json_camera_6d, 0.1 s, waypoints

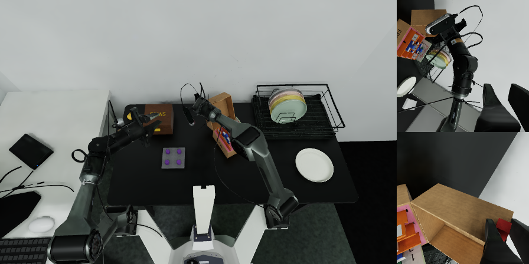R 25 -120 1122, 7 -7 100, -44 -90 -3, 19. L -149 -46 791, 66 -47 59, -18 -86 -48, 23. Camera 1078, -1 -51 -86
{"right": {"position": [0.025, -0.120, 1.122], "rotation": [-0.897, 0.433, 0.089, -0.437, -0.899, -0.031], "gripper": 0.019}, "left": {"position": [-0.149, -0.046, 0.791], "rotation": [-0.728, -0.213, 0.652, -0.180, -0.858, -0.481], "gripper": 0.023}}

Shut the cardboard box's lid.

{"right": {"position": [0.027, -0.117, 1.114], "rotation": [-0.896, 0.436, 0.088, -0.440, -0.897, -0.033], "gripper": 0.014}, "left": {"position": [-0.149, -0.047, 0.790], "rotation": [-0.727, -0.212, 0.653, -0.176, -0.862, -0.476], "gripper": 0.024}}
